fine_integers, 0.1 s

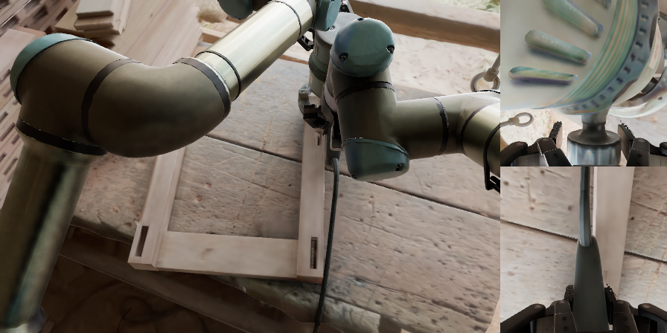R 548 -61 141, 31 2 -95, -2 100 1, 35. L 788 -65 136, -12 -59 -80, -2 81 -59, 64. Camera 71 -1 768, 50 14 -85, 14 -99 -8
54752,-6074,14087,-318,28264,195,3495,78767,-6475,13583,-250,-28733,9411,6368

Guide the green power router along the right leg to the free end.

54754,-6072,14086,-318,28264,195,39,78770,-6477,13280,-241,-28731,9349,6371
